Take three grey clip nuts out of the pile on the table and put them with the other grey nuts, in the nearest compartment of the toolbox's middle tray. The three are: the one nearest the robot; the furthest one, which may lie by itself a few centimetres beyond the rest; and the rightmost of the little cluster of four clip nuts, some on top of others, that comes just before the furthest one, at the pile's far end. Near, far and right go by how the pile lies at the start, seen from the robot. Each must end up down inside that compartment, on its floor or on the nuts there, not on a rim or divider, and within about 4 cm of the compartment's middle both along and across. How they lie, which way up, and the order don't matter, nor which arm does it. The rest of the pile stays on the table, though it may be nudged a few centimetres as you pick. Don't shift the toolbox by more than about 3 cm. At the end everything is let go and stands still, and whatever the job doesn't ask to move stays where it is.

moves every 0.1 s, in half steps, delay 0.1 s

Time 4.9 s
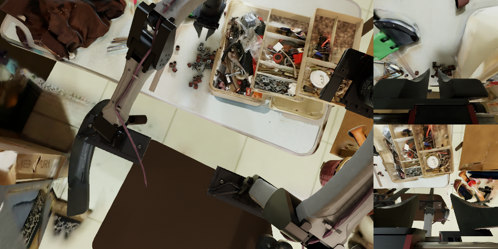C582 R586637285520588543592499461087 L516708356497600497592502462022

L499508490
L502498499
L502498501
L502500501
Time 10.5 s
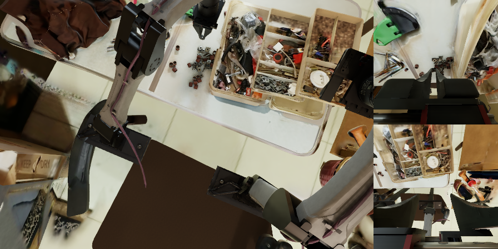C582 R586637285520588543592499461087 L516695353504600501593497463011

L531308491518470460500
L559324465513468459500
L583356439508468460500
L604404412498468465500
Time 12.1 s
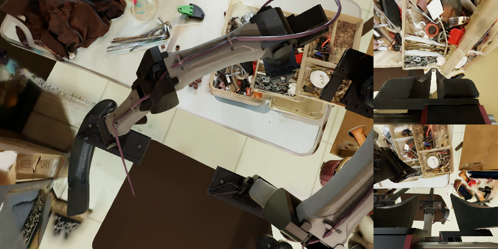C582 R586637285520588543592499461087 L569676308536593503592464515011

L499526513505494505500
L497512511505496505500
L494504508505496503500
L496500507505498503500
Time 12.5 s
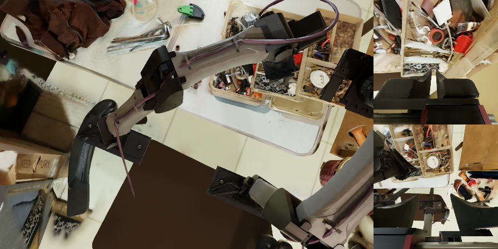C582 R586637285520588543592499461087 L570679308535594504592465517011

L496498507505498503500
L496498507505498503500
L496498507
L496496507506498500500
L496496507506498500500
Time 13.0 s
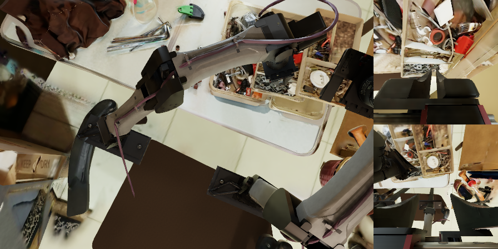C582 R586637285520588543592499461087 L569680308535594504592465517011

L496496507
L496492507
L496492507
L496492507
L496492507
L496492507506498500514
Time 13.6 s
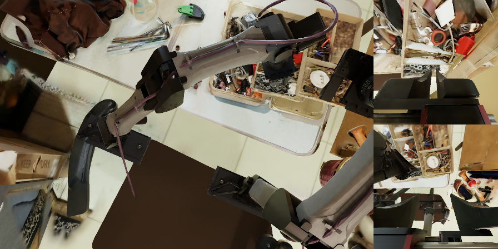C582 R586637285520588543592499461087 L569680308534594504592466518011

L496494507504498501514
L496492507506498500510
L496490507
L496468507507498496500
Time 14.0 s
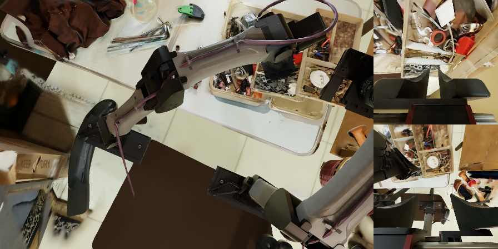C582 R586637285520588543592499461087 L569680308534594504592466518024

L494446510508498492500
L458426537506486490500
L424404563505474488500
L388408590500458494500
L369422612496444499500
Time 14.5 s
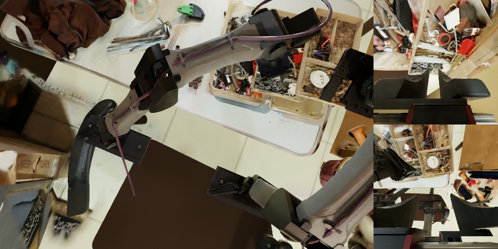C582 R586637285520588543592499461087 L561674314534594506590465526024

L359454611490438507500
L359478604487436512500
L362484599487436512500
L362478599489436511500
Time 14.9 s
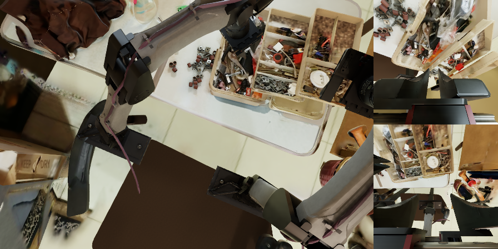C582 R586637285520588543592499461087 L539673332524597507578476557024

L367494596491436513500
L372514592490438515500
L401558568486438518500
L430596547484438523500
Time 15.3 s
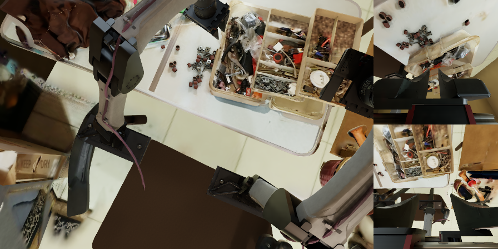C582 R586637285520588543592499461087 L522676346515599505559487579024

L465618522485452521500
L487622512488466518500
L491600505492480515500
L490578503496488514500
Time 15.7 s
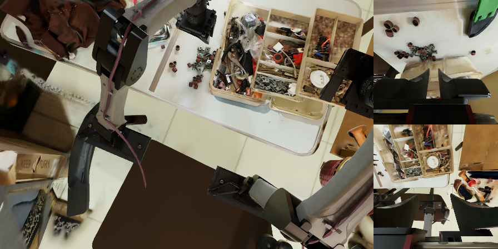C582 R586637285520588543592499461087 L517697349505600497540501592024

L493550504501494510500
L492534502502496508500
L492518502502498506500
L490508503502498506500
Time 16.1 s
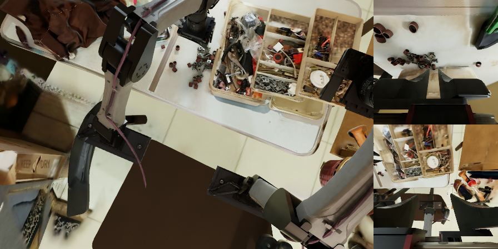C582 R586637285520588543592499461087 L517704349503600496537503593024

L490506503502500506500
L490504503
L490502503
L492502502
L491502505
L491502505
L493502504
L493502504
L493500504
L493500504
L493500504
L488506508
L480512510
L481518507
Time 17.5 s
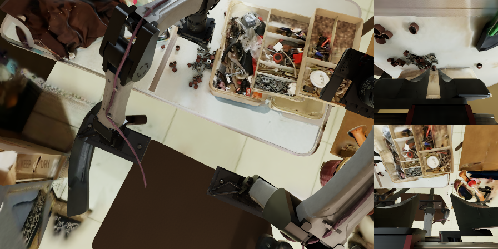C582 R586637285520588543592499461087 L517705349502600496537503593024

L483522505
L485524504
L485526504
L485526504
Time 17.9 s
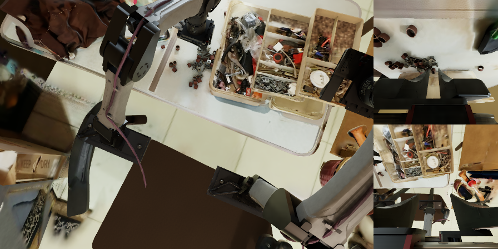C582 R586637285520588543592499461087 L517708349502600496537503593024

L485524504
L485522504
L485520504
L485514504
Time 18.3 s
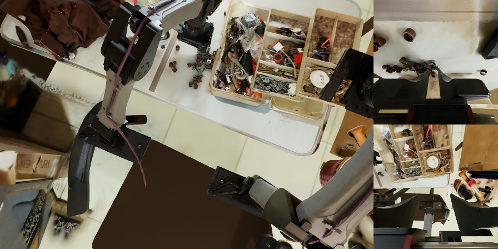C582 R586637285520588543592499461087 L517711349502600496537503593024

L485510504
L485508504
L485508504
L487508504
L487508504
L487508504
L485508504
L487508504
L487508504
L487508504
L487508504
L487508504
L487508504
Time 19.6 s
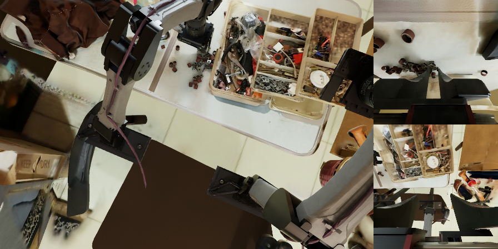C582 R586637285520588543592499461087 L517712349502600496538502593024

L488508503
L492504500
L492504500
L492504500
L492504500
L492504500501500502495
L492502502501500502495
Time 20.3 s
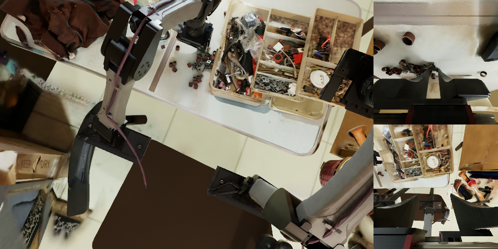C582 R586637285520588543592499461087 L516712349502600496538503593023

L492502502501500502493
L493500504502498501493
L493500504502496501493
L495498505502496501493
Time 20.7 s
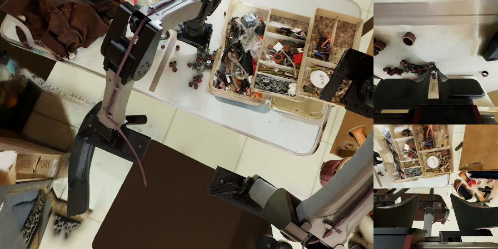C582 R586637285520588543592499461087 L516712349502600496539503592018

L495496505502496501495
L496492507504496501495
L504476507505496496506
L513458509509498493500
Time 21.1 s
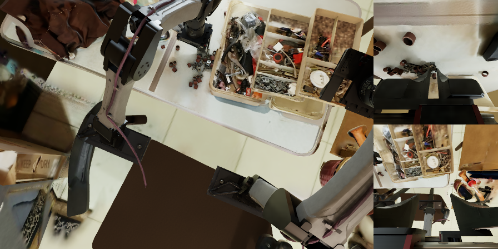C582 R586637285520588543592499461087 L516712349502600496539503592017

L511432509513498488500
L510404514518498482500
L509384510519498480500
L509376510519498478506
L507400504514498482500
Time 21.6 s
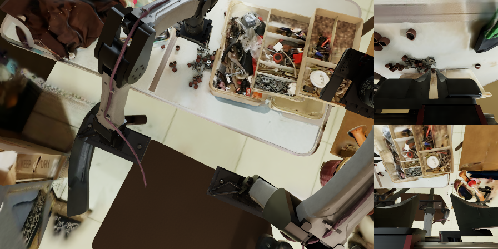C582 R586637285520588543592499461087 L516703350506600503538495592014

L509426502510498485500
L510462499504498491500
L509486495498500494500
L509486495
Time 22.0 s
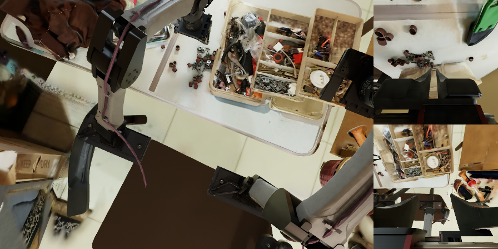C582 R586637285520588543592499461087 L515700350508600504538493592014

L509484495
L509484495
L509484495
L509484495
L510482497
L510482497
L510482497
L510482497
L510482497
L510482497
L510482497
L510482497
L510484499
L509484502
L507484502
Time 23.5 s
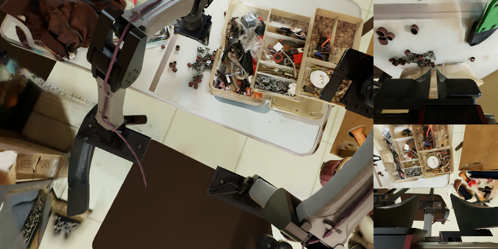C582 R586637285520588543592499461087 L516700350508600503538494592014

L507484504
L505484505
L505484505
L505484505
L505484505
L505484505
L505484505
L505484505
L505466505505498496500
L505446505507498494500
L508402506513510488500
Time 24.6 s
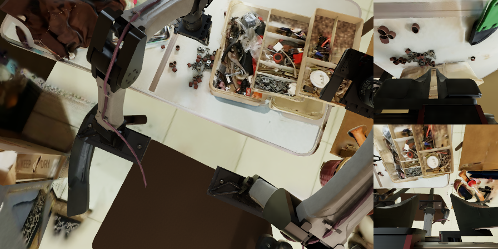C582 R586637285520588543592499461087 L516697349509600503538494592014

L510370506518520482500
L530356489521528479500
L548360472523534477500
L579396440518538482500
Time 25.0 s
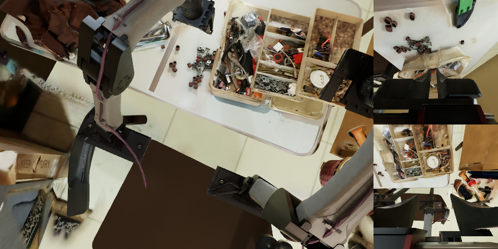C582 R586637285520588543592499461087 L518674350519597512544481588014

L604430412511542487500
L620466395506540490500
L621490397504536493500
L619512400501534498500
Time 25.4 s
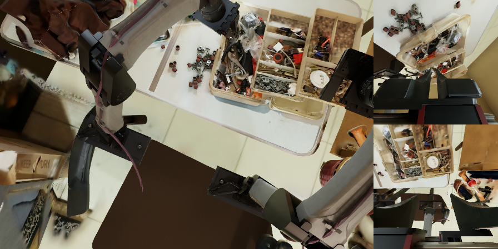C582 R586637285520588543592499461087 L536662334530594513561470574014

L622526403501532502500
L619538406499530504500
L616542409501528504500
L593560426500518508500
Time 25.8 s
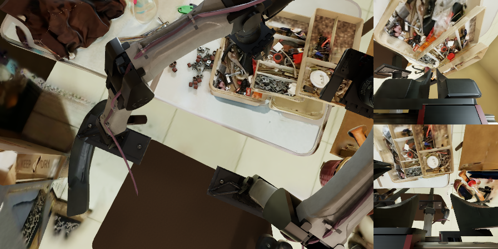C582 R586637285520588543592499461087 L556662317535593508573468560014

L573580442497512513500
L543592469497504518500
L522596490497500519500
L510578499500498516500
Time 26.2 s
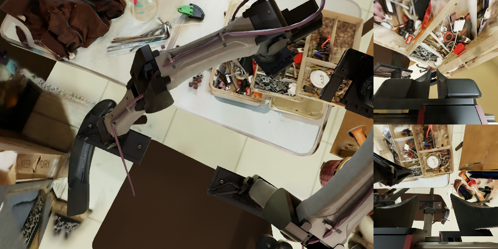C582 R586637285520588543592499461087 L564670310532595503578472556014

L508566500502498514500
L506558498501498512500
L505556496501500512500
L503554495501500512500
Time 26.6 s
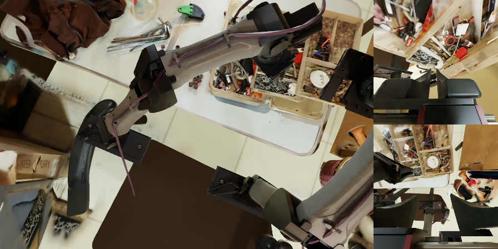C582 R586637285520588543592499461087 L565673310531595504577473557014

L503554495501500512500
L503554495501500512500
L503552495501500512500
L502552493501500512500
L502552493501500512500
L502552493499500513500
L505550495499500513500
L505550495501500510500
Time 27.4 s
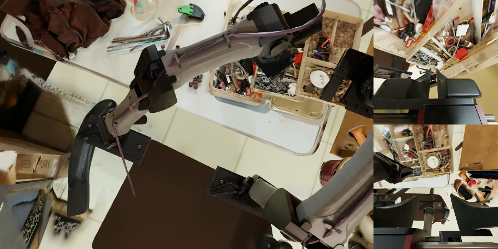C582 R586637285520588543592499461087 L565673311530595504578473557014

L505546495501500510500
L502542493501500510500
L502542493501500510500
L502542493501500510500
L502542493501500510500
L502542493501500510500
L502542493501500510500
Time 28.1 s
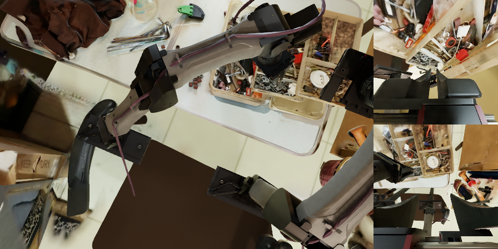C582 R586637285520588543592499461087 L565674310529596504578474557014

L502540493501500510500
L501532498500500506500
L501518502
L499506502
